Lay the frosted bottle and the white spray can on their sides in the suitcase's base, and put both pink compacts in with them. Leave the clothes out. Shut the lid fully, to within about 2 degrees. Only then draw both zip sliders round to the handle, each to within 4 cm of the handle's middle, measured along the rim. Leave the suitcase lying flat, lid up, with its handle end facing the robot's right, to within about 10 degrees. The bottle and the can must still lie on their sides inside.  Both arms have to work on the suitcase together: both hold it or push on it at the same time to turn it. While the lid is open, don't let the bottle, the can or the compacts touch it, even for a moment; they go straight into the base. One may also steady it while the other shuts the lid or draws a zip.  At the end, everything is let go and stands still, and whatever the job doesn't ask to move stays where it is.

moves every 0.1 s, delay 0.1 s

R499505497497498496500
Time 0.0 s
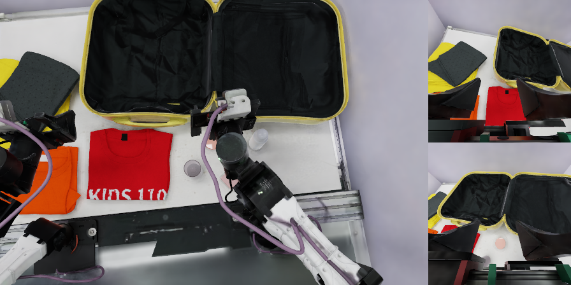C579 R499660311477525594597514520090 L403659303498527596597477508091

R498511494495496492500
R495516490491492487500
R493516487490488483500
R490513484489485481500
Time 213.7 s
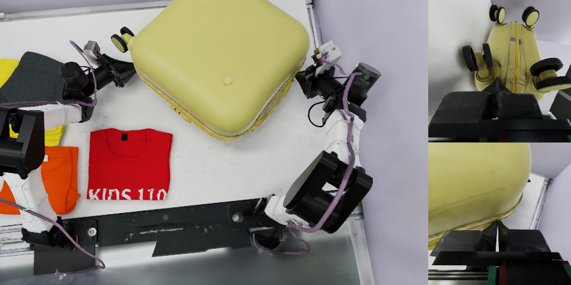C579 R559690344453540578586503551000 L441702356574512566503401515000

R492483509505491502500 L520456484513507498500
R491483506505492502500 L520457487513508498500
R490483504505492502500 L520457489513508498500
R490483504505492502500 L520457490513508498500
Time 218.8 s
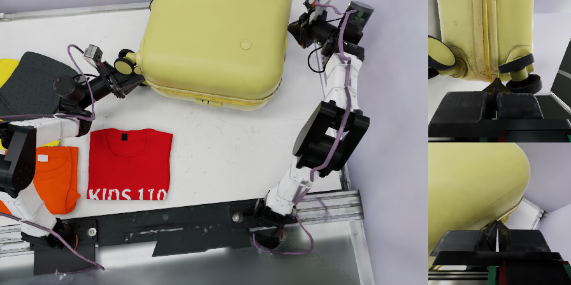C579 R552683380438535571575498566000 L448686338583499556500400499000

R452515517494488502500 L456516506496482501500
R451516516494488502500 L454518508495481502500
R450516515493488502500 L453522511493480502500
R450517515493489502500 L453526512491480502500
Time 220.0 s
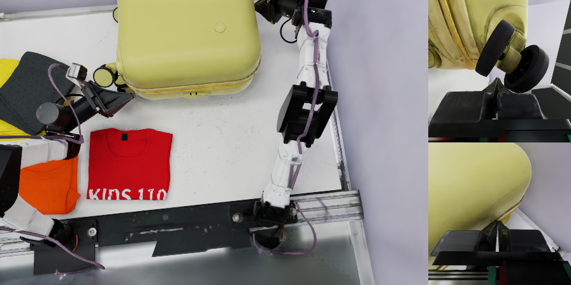C579 R527682395425533557560499580000 L442680323581492557498401489000

R480515509495502499500 L458540525484481502500
R481516511496503499500 L458540525483481502500
R482516512496504498500 L458540524483481502500
R484516511496504498500 L458540525483480502500
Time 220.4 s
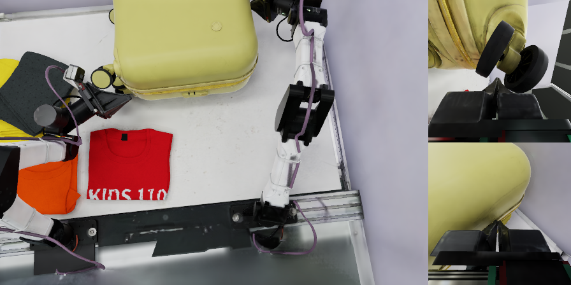C579 R524682396424532556559500580000 L440680322581492558498401489000

R487516510496504497500 L460540525483481502500
R489517509496504497500 L462541526483481502500
R491517508496504497500 L462541527483481502500
R492517507496504497500 L462541528483481502500
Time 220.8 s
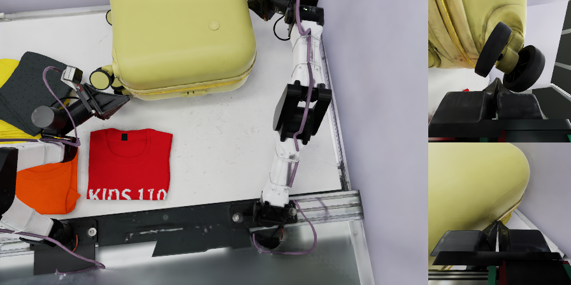C579 R522682397424532556559500581000 L439680321581492558498401488000

R492517507496504497500 L462542528483481502500
R492517507496504497500 L466540526483482502500
R494517506496504497500 L475538522484485502500
R494517505497504497500 L485532516487489502500
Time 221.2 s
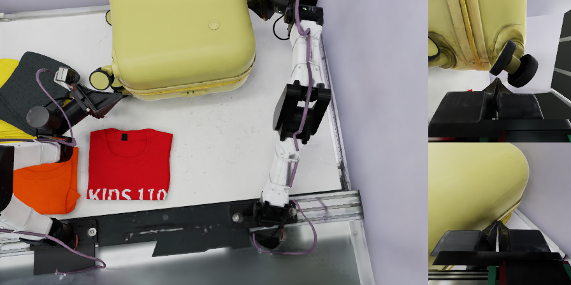C579 R522682398424532556560502580000 L433684325576495565500400494000

R494516505497503497500 L491521511491493502500
R495516504498503497500 L495511506496496501500
R495515504498503497500 L497503503
R495516504498503496500
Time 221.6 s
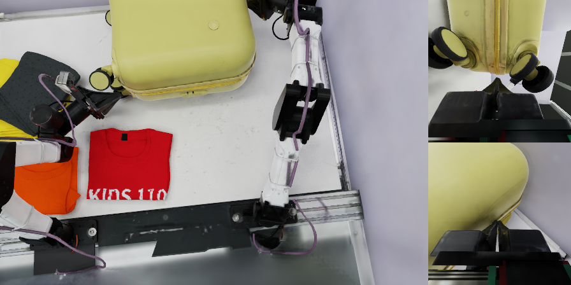C579 R522682398424533557560502580000 L430691328571503571501400504000

R495516504498502496500
R495515504498502496500 L501498499
R495515504498502496500 L501498499
R495515504498502496500 L501498499
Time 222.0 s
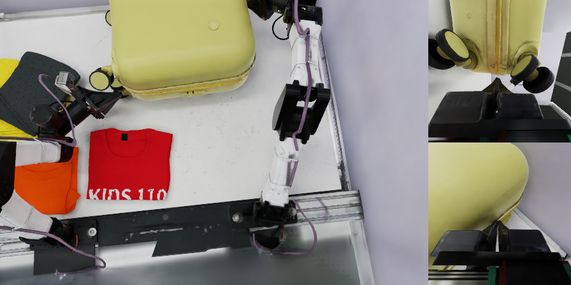C579 R522682398424533557561502579000 L430691328570504571501400504000

R495515504498502497500 L501498499
R495515504498502497500 L501498500
R495515504498502497500 L501498500
R495515504498502497500 L501498500
R495515504498502497500 L501498500
R495515504498502497500 L501497500
R495515504498502497500 L501498500
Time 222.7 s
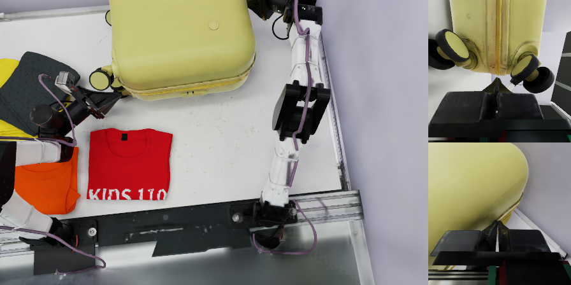C579 R522682398424533557561502579000 L430691328570503571501400504000

R495515504498502497500
R495515504498502497500
R495515504498502497500
R495515504498502497500
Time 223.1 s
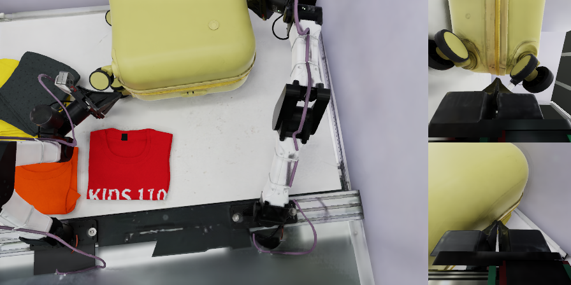C579 R522682398424533557561502579000 L430691328570503571501400503000

R495515504498502497500 L495498492501501500500
R495516504498502497500 L491496485502503500500
R495515504498502497500 L480498475500503500500
R495515504498502497500 L472499468498502500500
R495515504498502497500 L477495471
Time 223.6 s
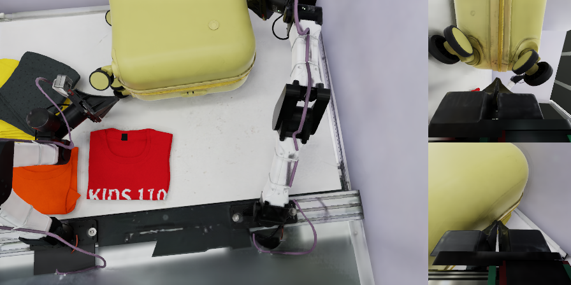C579 R522682398424533557561502579000 L426693324571504570501400506000

R495515504498502497500 L479484482500501500523
R495515504498502497500 L480479492499501500523
R495515504498502497500 L481467500500500500540
R495515504498502497500 L482458507500499500540
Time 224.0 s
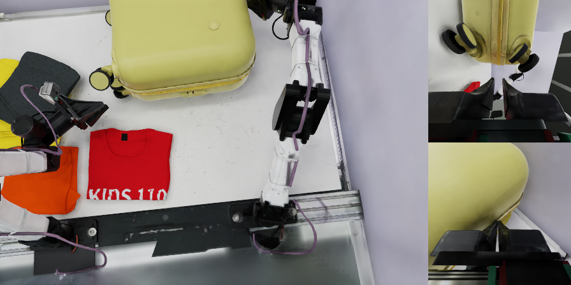C579 R522682398424533557561502579000 L418690320570505571500400507025

R495515504498502497500 L494456510502500500540
R495515504498502497500 L502456510502501501540
R495515504498502497500 L506473507500500500527
R495515504498502497500 L507487505498500500516
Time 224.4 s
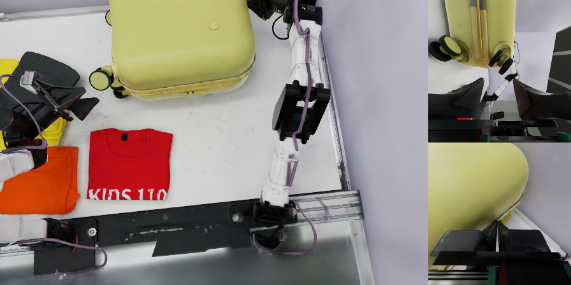C579 R522682398424533557561502579000 L415677323570501572501400501081

R495515504498502497500 L506495504
R495515504498502497500 L505497503
R495515504498502497500 L502495504
R495515504498502497500 L501495503
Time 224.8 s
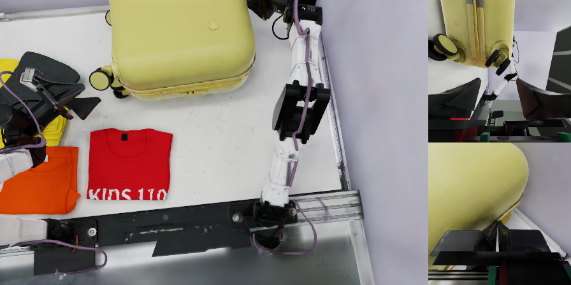C579 R522682398424533557561502579000 L417676323571502571501400503090

R495515504498502497500 L501495503
R495515504498502497500 L501495503
R495515504498502497500 L501495503
R495515504498502497500 L501494502
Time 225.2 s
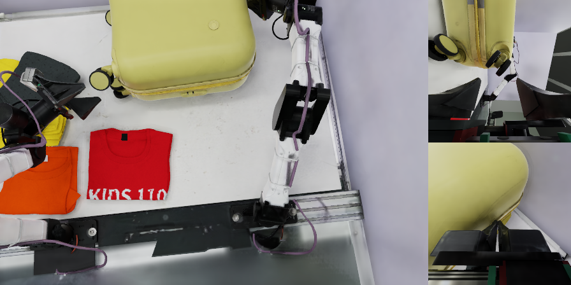C579 R522682398424533557561502579000 L417676323570503571500400504090

R495515504498502497500 L500495500
R495515504498502497500 L500495499
R495515504498502497500 L500497499
R495515504498502497500
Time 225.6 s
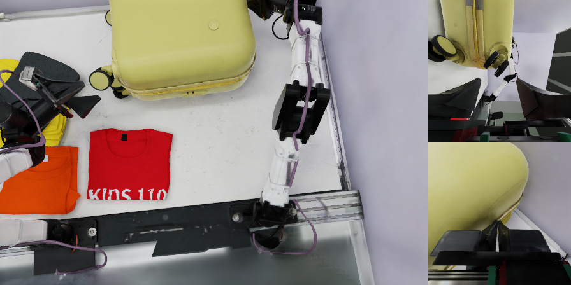C579 R522682398425533557561502579000 L417674324570503572501400503090

R495515504498502497500
R495515504498502497500
R495515504498502497500 L502502504
R495515504498502497500 L505503508500499500500
R495515504498502497500 L511505514
R495515504498502497500 L515510518
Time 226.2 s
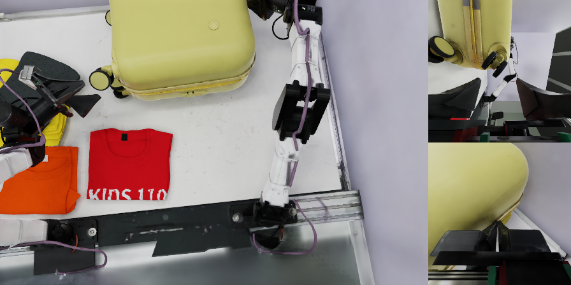C579 R522682398425533557561502579000 L418673324570502572501400502090

R495515504498502497500 L516513520
R495515504498502497500 L514512519
R495515504498502497500 L511508517
R495515504498502497500 L507505513
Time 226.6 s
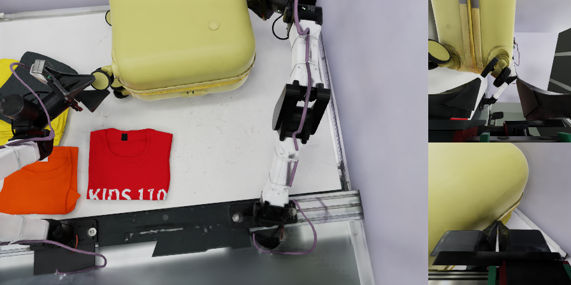C579 R522682398425533557561502579000 L423675329570502571501400503090

R495515504498502497500 L506507512
R495515504498502497500 L505508510
R495515504498502497500 L506509510
R495515504498502497500 L506509510
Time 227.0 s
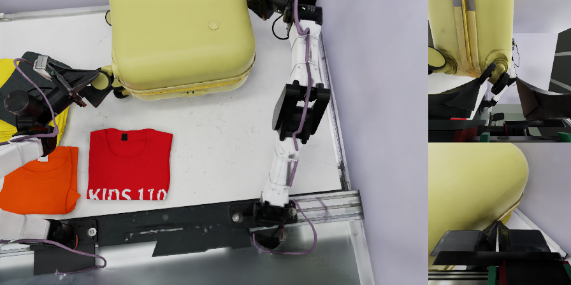C579 R522682398425533557561502579000 L426674332570502572501400501090

R495515504498502497500 L504510508
R495515504498502497500 L503510508
R495515504498502497500 L503511508497500500500
R495515504498502497500 L503511507497500500500
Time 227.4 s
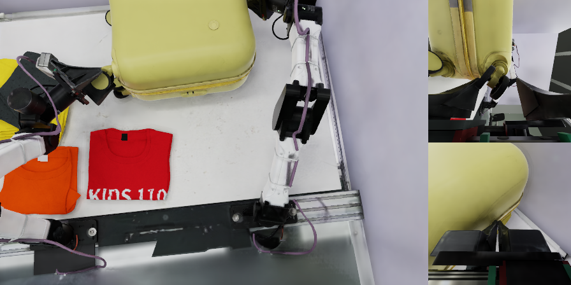C579 R522682398425533557561502579000 L427673333569501572501400500090

R495515504498502497500 L502511505497500500500
R495515504498502497500 L501512503496500500460
R495515504498502497500 L500511503497500500460
R495515504498502497500 L500508503498500500466
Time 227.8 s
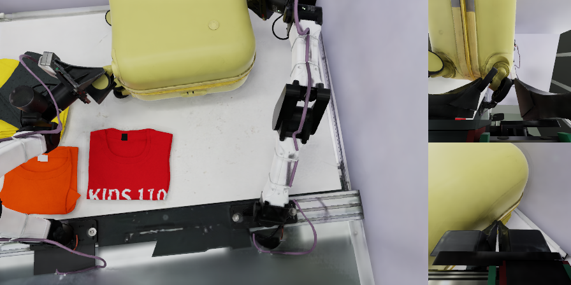C579 R522682398425533557561502579000 L428675334570504572502400503073

R495515504498502497500 L500500503501500499480
R495515504498502497500 L500500503501500499480
R495515504498502497500 L500500503501500499480
R495515504498502497500 L500500503
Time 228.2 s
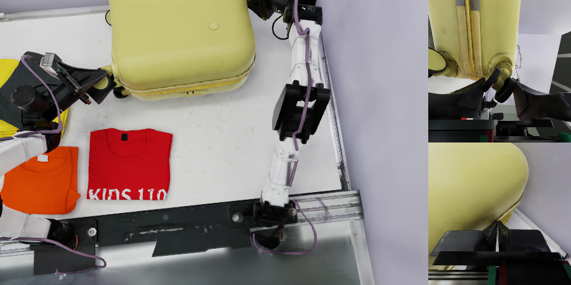C579 R522682398425533557561502579000 L428676334570504571502400504066

R495515504498502497500 L500500503
R495515504498502497500 L500500503
R495515504498502497500 L500500503
R495515504499502497500 L500500503
R495515504498502497500 L500500503
R495515504498502497500 L500500503
R495515504498502497500 L500500503
R495515504498502497500 L500500503
R495515504498502497500 L500500503
R495515504498502497500 L500500503
R495515504498502497500 L500500503
R495515504498502497500 L500500503
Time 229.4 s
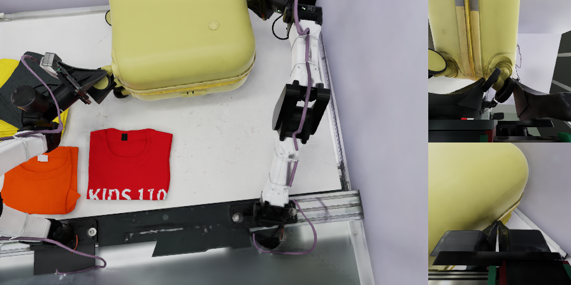C579 R522682398425533557561502579000 L428676334570503571502400503066

R495515504498502497500 L497500498
R495515504498502497500 L495499494500500499490
R495515504498502497500 L490499486
R495515504498502497500 L485500479
R495515504498502497500 L481500472
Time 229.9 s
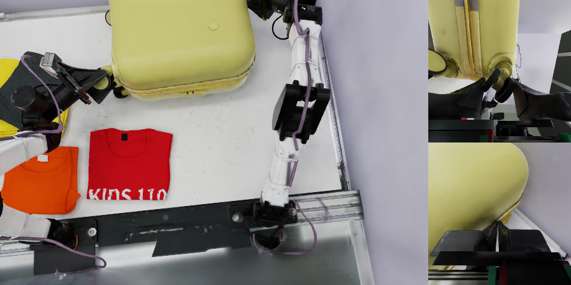C579 R521683398424533557561502580000 L428676334570503571502400502066

R499515504498503497500 L478500469
R506513504499504497500 L482500472498502499490
R515508505500505497500 L485500473498503499490
R522504505501506497500 L488500475498504499490
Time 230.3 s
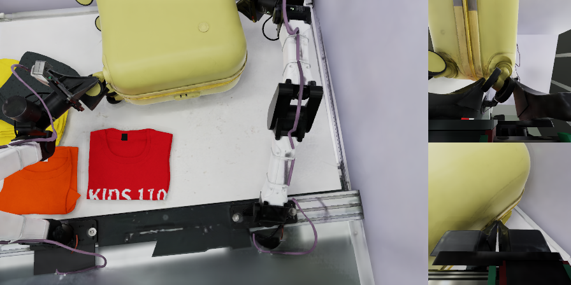C579 R514686397422534553557504582000 L422676329568502573502400502066

R525500506502506497500 L489500475498504499490
R523497506502506497500 L488500475498504499490
R520495506503505497500 L490500477498503499490
R517494505503504498500 L490500477498503499490
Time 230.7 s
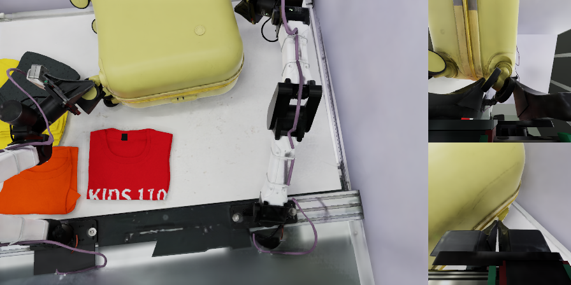C579 R515688398424536554559505581000 L420676326568502573502400502066

R512493504503502499500 L490500477498503499490
R504493502503501499500 L490500477498503499490
R498493501 L492500479499503499490
R496493501 L494500482499503499490
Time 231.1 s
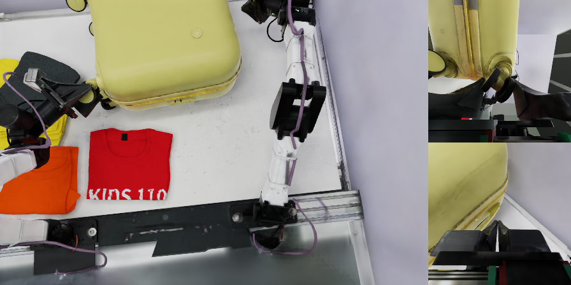C579 R520689399426537557562504578000 L418676324568503574501400502066

R496492501503499500500 L495500484499504499490
R496491501503499500500 L495500484499504499490
R497492500 L496500484499504499490
R498493500 L496500485499503499490
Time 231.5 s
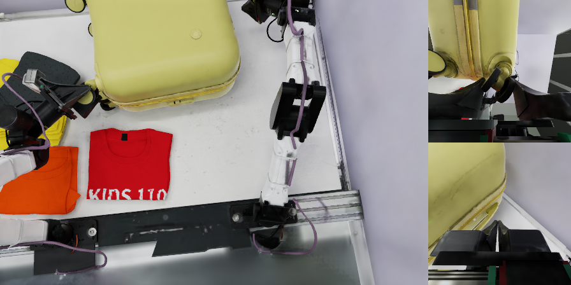C579 R520688399427537557562503578000 L418676324568503574501400502066

R499494499 L497500486499503500490
R499492499 L499500490499503500490
R499492499 L502500494499503500490
R499493499 L504500496499503500490
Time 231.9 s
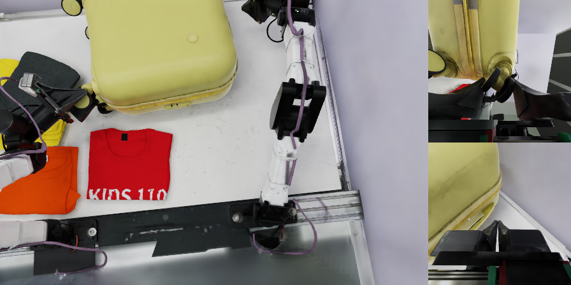C579 R520688399427536557562503578000 L416676321568503573501400502066

R499495499 L504500496
R499498499 L503500496
L503500497
R499502499 L503500497
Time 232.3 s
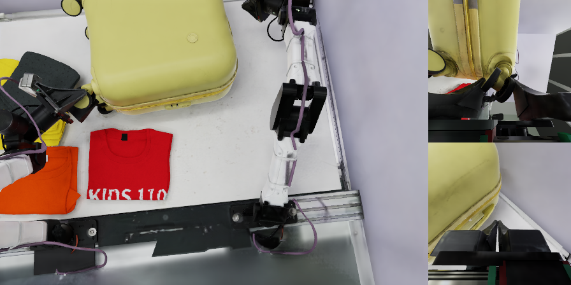C579 R520686399427536558562502578000 L416676321568503573501400503066

R499502499 L503500497
L503500498
L503500498
L503500499
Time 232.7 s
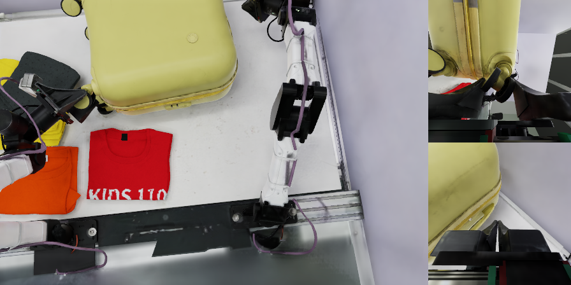C579 R520687399427536558562502578000 L416676320569503573501400504066

L503500499
L502500499
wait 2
L498500497
L495500495
L492500492
